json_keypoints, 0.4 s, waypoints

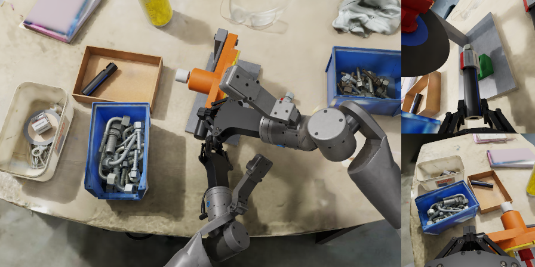R 450 7 290, 36 79 -50, 91 -41 0, 0. L 472 -23 54, 94 7 -34, -20 -69 -69, 25. Camera 118 9 1100, 34 0 -94, 0 -100 0
{"right": {"points": [407.6, -88.2, 349.6, 441.2, 10.7, 289.6, 459.4, 2.4, 289.5]}, "left": {"points": [359.8, -30.7, 94.6, 467.6, -38.2, 37.9, 476.8, -7.2, 69.2]}}

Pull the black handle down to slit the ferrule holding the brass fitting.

{"right": {"points": [407.5, -88.1, 349.5, 441.2, 10.8, 289.6, 459.4, 2.5, 289.5]}, "left": {"points": [364.4, -31.5, 85.3, 474.7, -29.9, 37.1, 478.8, -16.1, 51.0]}}
